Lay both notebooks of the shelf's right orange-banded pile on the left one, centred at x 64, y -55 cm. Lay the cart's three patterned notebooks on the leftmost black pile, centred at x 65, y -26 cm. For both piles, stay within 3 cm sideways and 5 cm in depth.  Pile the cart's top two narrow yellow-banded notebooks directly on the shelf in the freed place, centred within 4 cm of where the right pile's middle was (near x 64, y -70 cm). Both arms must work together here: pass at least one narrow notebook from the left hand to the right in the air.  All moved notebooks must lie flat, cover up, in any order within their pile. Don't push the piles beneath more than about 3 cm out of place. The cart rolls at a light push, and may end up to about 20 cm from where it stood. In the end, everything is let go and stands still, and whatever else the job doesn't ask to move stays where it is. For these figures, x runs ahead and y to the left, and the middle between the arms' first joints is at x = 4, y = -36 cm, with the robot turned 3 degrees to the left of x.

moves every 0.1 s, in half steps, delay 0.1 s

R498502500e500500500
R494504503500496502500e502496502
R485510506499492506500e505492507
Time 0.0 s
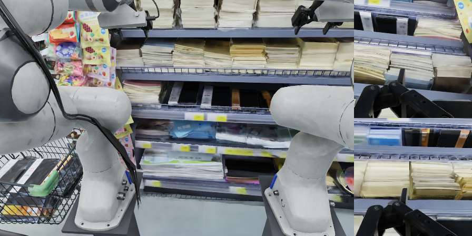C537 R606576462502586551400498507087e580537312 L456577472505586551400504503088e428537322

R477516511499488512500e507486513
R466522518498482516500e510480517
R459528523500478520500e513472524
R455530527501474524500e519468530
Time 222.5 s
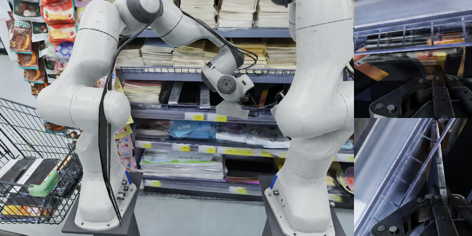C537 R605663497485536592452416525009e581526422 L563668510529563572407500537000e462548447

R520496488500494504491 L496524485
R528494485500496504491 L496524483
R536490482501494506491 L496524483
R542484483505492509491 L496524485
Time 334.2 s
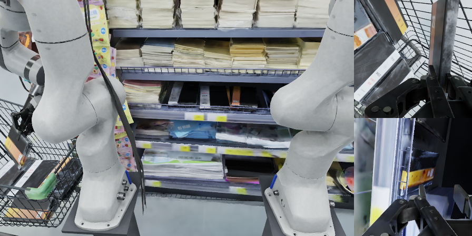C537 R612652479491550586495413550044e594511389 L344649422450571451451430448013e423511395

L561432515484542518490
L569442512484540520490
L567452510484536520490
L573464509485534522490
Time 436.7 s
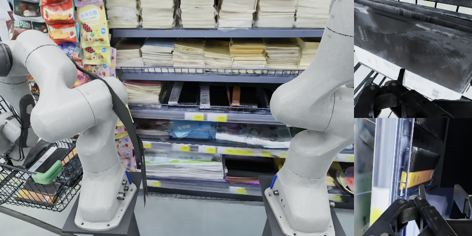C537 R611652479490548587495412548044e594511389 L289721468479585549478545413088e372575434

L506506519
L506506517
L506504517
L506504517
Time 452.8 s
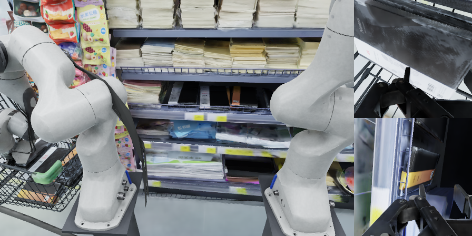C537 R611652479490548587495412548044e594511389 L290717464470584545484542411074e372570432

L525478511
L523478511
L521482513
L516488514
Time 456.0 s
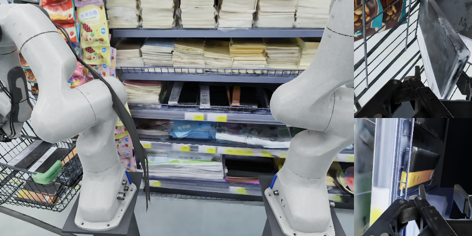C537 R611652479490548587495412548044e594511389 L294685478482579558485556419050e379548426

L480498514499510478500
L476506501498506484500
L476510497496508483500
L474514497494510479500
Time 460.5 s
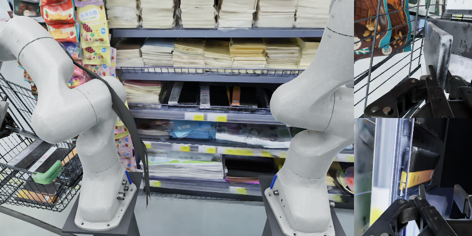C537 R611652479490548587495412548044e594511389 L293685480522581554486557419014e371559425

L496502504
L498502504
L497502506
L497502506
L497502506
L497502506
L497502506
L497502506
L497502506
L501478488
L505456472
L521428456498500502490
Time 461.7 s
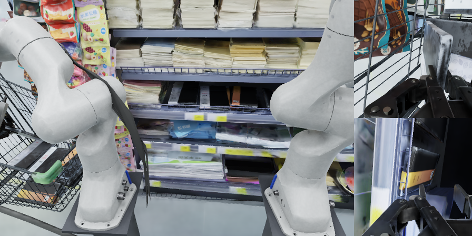C537 R611652479490548587495412548044e594511389 L293686480522581554485557419014e371559424

L537402440494500503490
L567378427489500507490
L596366425485502510490
L591392444487502507490
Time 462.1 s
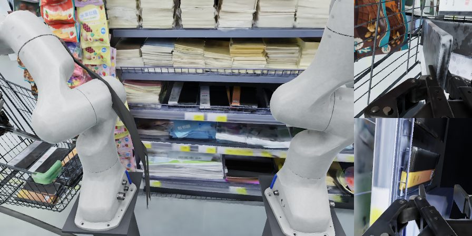C537 R611652479490548587495412548044e594511389 L293677473520583552483555418014e375551422

L605394444485502508490
L614396439483500508490
L621390428478498512490
L602408442485496506490
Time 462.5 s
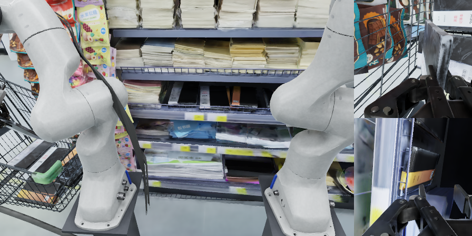C537 R611652479490548587495412548044e594511389 L303665467516588545477548415014e386536419

L608400442487496507490
L612398437485496506490
L619390428483494510490
L601410448489494507490
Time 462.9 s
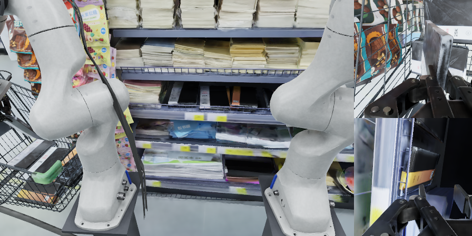C537 R611652479490548587495412548044e594511389 L313653459512592536474538411014e399524412

L609404450491494507490
L613404445489494507490
L620396438487496511490
L628386437489496511490
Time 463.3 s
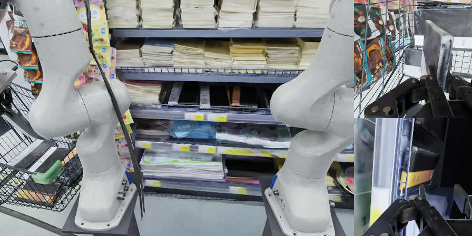C537 R611652479490548587495412548044e594511389 L323640451508596527472528408014e412514397

L606412456497496508490
L610414459497496508490
L615414451493496507490
L622406442487496509490
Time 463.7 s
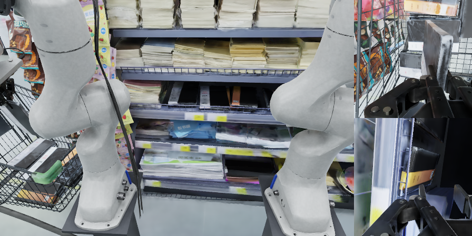C537 R611652479490548587495412548044e594511389 L334627445502598521470521407014e426510378

L626396436486496512490
L627390430486496514490
L626392426484498514490
L624396424484498514490
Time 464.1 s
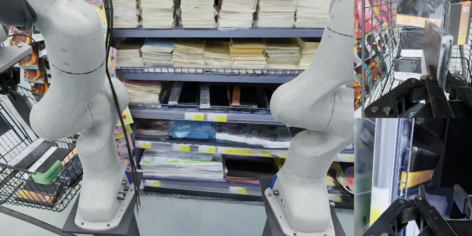C537 R611652479490548587495412548044e594511389 L346614438498599514468513406014e441512364

L620400424484496516490
L616404425482496516490
L612408425482496518490
L581440443488496515490
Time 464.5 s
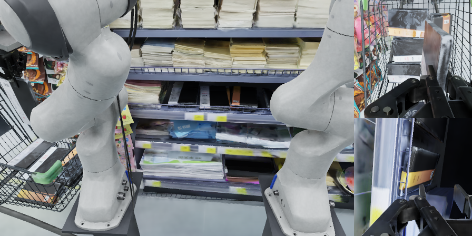C537 R611652479490548587495412548044e594511389 L363595428492600504466501406014e462522351

L551470460493496511490
L525498475497494506490
L512514483498494502490
L507518489496494500490
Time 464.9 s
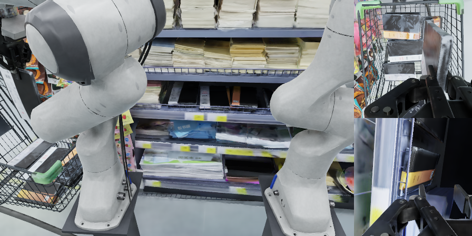C537 R611652479490548587495412548044e594511389 L370588424487599501466497406014e471529345

L505516491496494500490
L505510493
L504504496
L504500498
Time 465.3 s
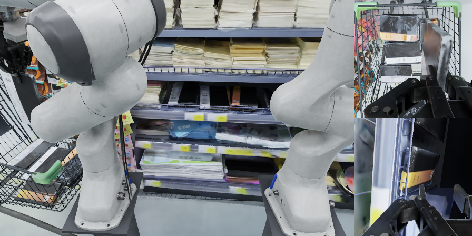C537 R611652479490548587495412548044e594511389 L371590422487599499468495405014e471529345

L504498500
L504498502
L504498502
hold
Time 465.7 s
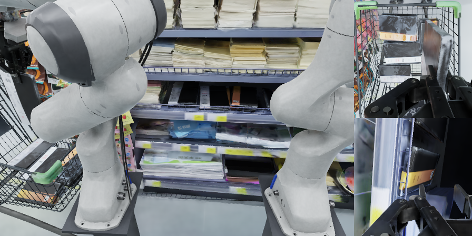C537 R611652479490548587495412548044e594511389 L371590422487599499469495405014e471530345

hold
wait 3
L502502502500502500490e498502496
L507504507498510500490e493500493
L516506516494522499490e485498488
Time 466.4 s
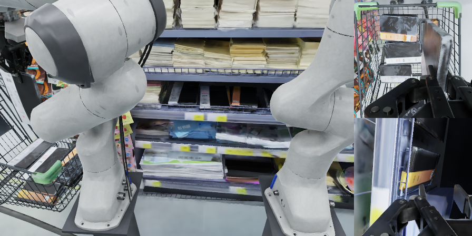C537 R611652479490548587495412548044e594511389 L371590422487599499468495405014e471530344

L527510525490536499490e474496483
L538514537486552498490e464494478
L547518544482566498490e452492476
L559522549478578497490e443488475
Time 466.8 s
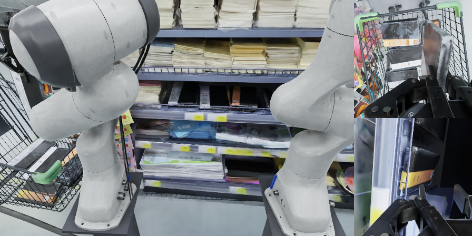C537 R611652479490548587495412548044e594511389 L375591425487599498457492410014e468530341

L568524552472588499490e432486478
L576528553468600500490e421482483
L584528554464610500490e413478488
L593530551462618499490e406476495
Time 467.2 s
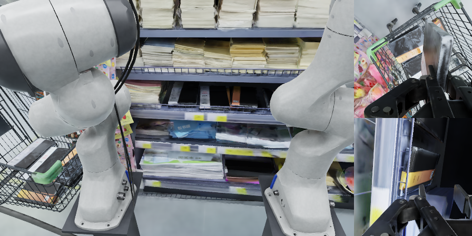C537 R611652479490548587495412548044e594511389 L387595434484598492421483441014e456529335

L599528548458624501490e401474502
L604528541455630503490e396474510
L609526535453636505490e395474518
L612524527449640506490e394474528
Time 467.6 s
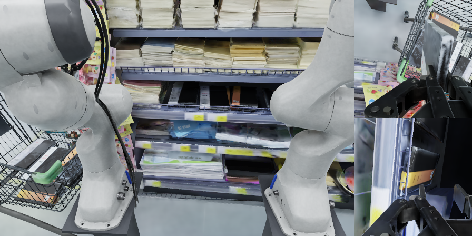C537 R611652479490548587495412548044e594511389 L400599440477596486403476492014e443528333

L613522517446644510490e395474538
L612520509444646513490e400474549
L611518501444646517490e405474557
L609516495441646521490e412476566
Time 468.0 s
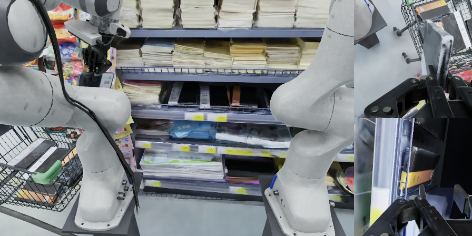C537 R611652479490548587495412548044e594511389 L418602443463592486424478561014e425525335

L606512488441644525490e421476573
L601510484442642531490e432476581
L595506477443640536490e442476584
L592504473445636542490e451478587
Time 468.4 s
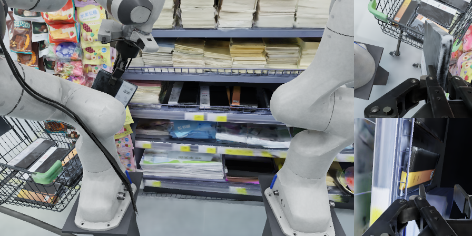C537 R611652479490548587495412548044e594511389 L438604442445583500495497600014e409523346

L586500468446630546490e464478586
L580498467450624550490e474478587
L575496465453618553490e484478583
L569494464459612554490e493480580
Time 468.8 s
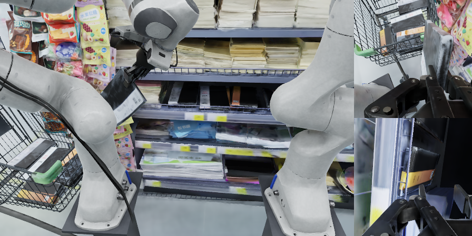C537 R611652479490548587495412548044e594511389 L452605437436574522555523581014e400521358

L563492463463604556490e499482572
L557490464469596555490e504484567
L548488465475586555490e511484560
L542488467480578552490e514486552
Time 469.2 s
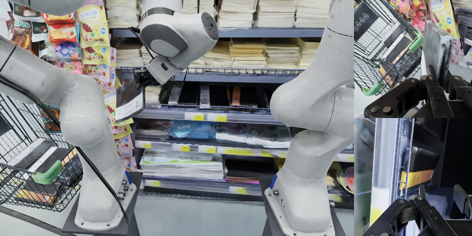C537 R611652479490548587495412548044e594511389 L463604431439565545579547539014e397519370

L536488470484568550490e517486542
L529490473487558545490e518488534
L521490478489548541490e519488526
L514492486492538535490e518490518
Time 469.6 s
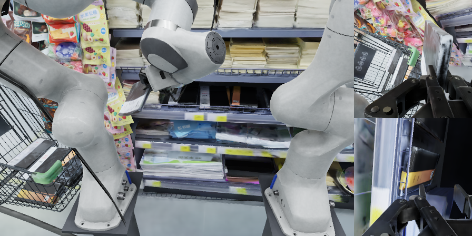C537 R611652479490548587495412548044e594511389 L470603426446558561577563509014e397518377

L505492491494526530490e517492508
L498494498497516522490e516492500
L494494501498510518490
L492496503500506516490
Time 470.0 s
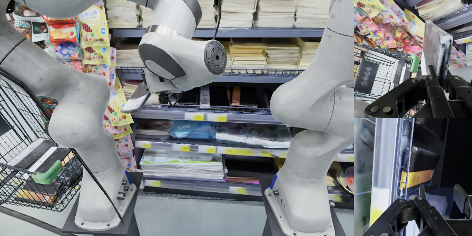C537 R611652479490548587495412548044e594511389 L472602424449555566573568499014e398518380

L492496503500504516490
L490496503500504516490
L492496501501502512490
L496498502499502508490
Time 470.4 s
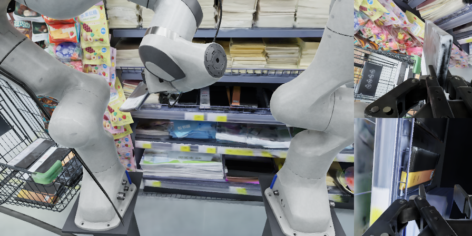C537 R611652479490548587495412548044e594511389 L472602424448554567571571497014e398517380

hold
hold
hold
L518516516500506504490
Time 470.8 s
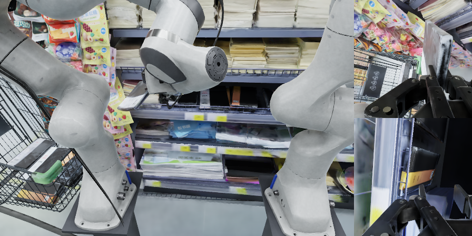C537 R611652479490548587495412548044e594511389 L471602424447552567568574496014e400517380

L539534529499516508490
L558554539497524512490
L553556532497520510490
L554564535495520511490
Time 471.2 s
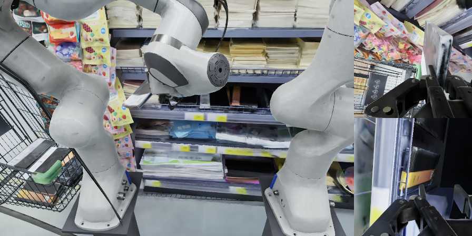C537 R611652479490548587495412548044e594511389 L475604428450549572564576492014e404515379

L558568539495522511490
L565572544495526511490
L550560534495520509490
L550562534493520509490
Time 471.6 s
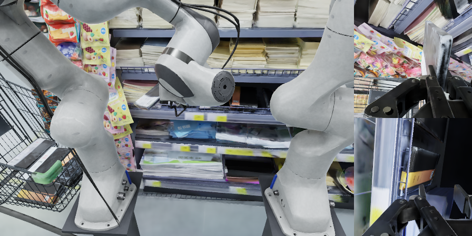C537 R611652479490548587495412548044e594511389 L483612434456546577557581484014e415512380

L556564535493522511490
L566568542493526511490
L555556533493520507490
L557558533493518509490
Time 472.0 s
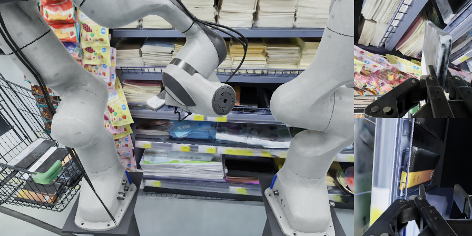C537 R611652479490548587495412548044e594511389 L490620440463544582549584477014e426510381

L562560536493520509490
L569564542495524511490
L556556535495518507490
L554556541495516511490
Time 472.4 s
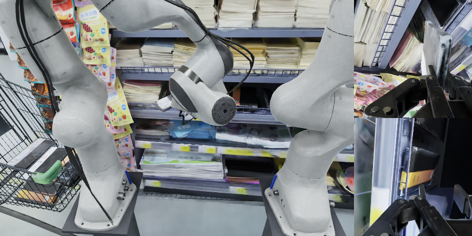C537 R611652479490548587495412548044e594511389 L498627446471543586540587470014e437510383

L555556549496516514490
L558558557496518514490
L552558569500516518490
L547558578502514520490
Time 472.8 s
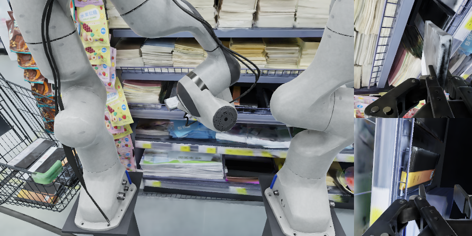C537 R611652479490548587495412548044e594511389 L505633453477540589529590467014e449511386

L539552577504512521490
L527548582508510519490
L516546586512510518490
L506540581514508516490
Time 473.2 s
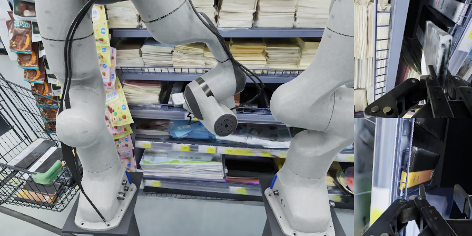C537 R611652479490548587495412548044e594511389 L510639464480533592515594469014e462515390

L492538584520508515490
L484534581525510511490
L481532574526510505490
L484524552518506500490
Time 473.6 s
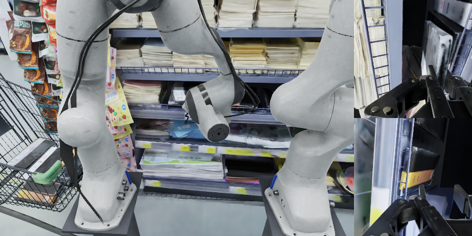C537 R611652479490548587495412548044e594511389 L509645476484523596502597477014e473520395

L483522542517506496490
L484516534517506494490
L482512532517506492490
L478512530515504492490
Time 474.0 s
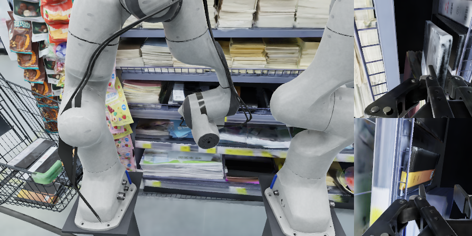C537 R611652479490548587495412548044e594511389 L507649482488516598497599484014e479525398

L479510526513504491490
L481506524511502491490
L483504522509502489490
L483502522509502489490
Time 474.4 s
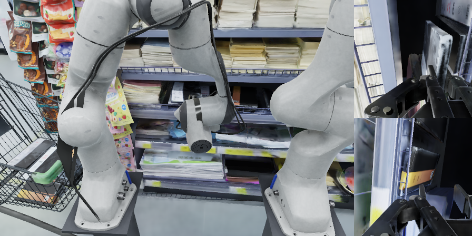C537 R611652479490548587495412548044e594511389 L505652485493510599496599490014e484529400

L481500522509502491490
L482498518509500491490
L484496514507498491490
L487494511505498491490
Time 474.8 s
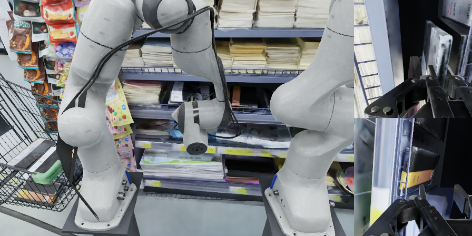C537 R611652479490548587495412548044e594511389 L504653487495507600496600492014e486531401

L489492509503496490490
L489490509503496490490
L489490507503496490490
L489490507503496492490
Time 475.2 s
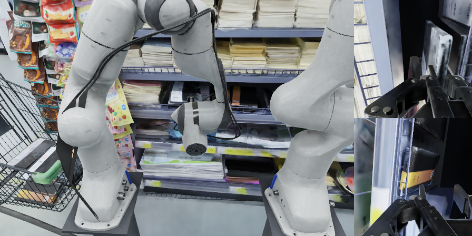C537 R611652479490548587495412548044e594511389 L504653488496506600497600494014e487532401

L492492501503498494490
L496494498
L499496494
L501498494
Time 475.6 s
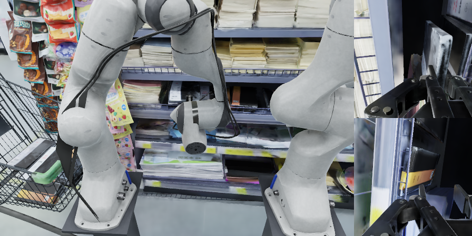C537 R611652479490548587495412548044e594511389 L503652489495505600500600495014e487532401

L499498494
L496500496
L494500497
L494500499
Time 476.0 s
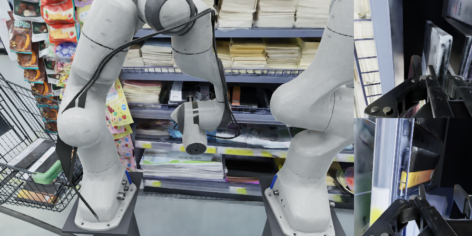C537 R611652479490548587495412548044e594511389 L504652489495505600501600495014e487532401

L494500499
L496500500
hold
hold
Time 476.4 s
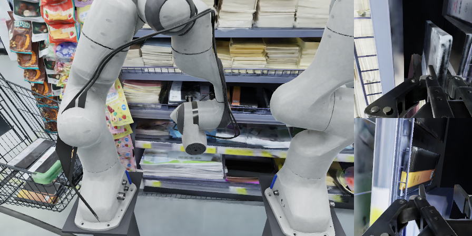C537 R611652479490548587495412548044e594511389 L503652489495505600500600495014e487532401

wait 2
L499504528498506500490
L497510558498512500490
L496514582498516500490
L493526594496516500490
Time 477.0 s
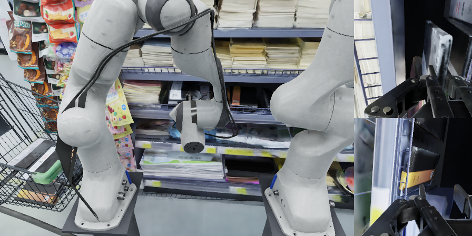C537 R611652479490548587495412548044e594511389 L503651492498504600500600496014e487532402

L493532592494514499490
L500536585492514499490
L506534569492512499490
L509534557490508501490
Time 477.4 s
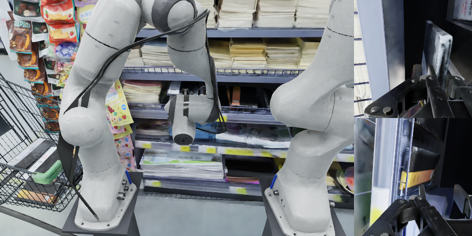C537 R611652479490548587495412548044e594511389 L501652504505503600500600497014e487534407

L510532548490506501490
L513530542490504501490
L511528540490504499490
L508528537490502501490
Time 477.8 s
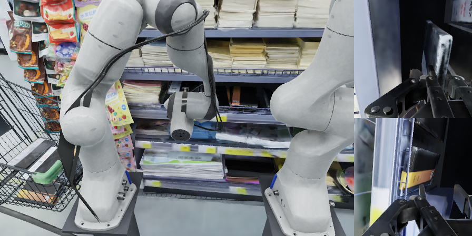C537 R611652479490548587495412548044e594511389 L501654509507505600499600495014e487535410

L506530533488502501490
L504532531484502500490
L507534529482502502490
L505528525484502502490
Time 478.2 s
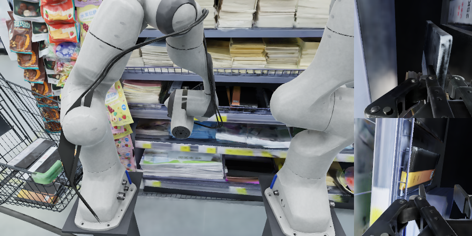C537 R611652479490548587495412548044e594511389 L502655512508508599499600492014e487536411

L504522521488502503490
L504516517492502503490
L505514513494502503490
L505512513494502503490
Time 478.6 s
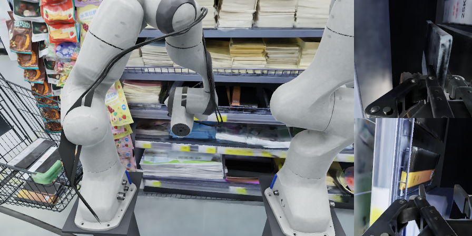C537 R611652479490548587495412548044e594511389 L502657513508512599500599488014e486536412

L505512513494502503490
L503510512
L501506510
L501504506
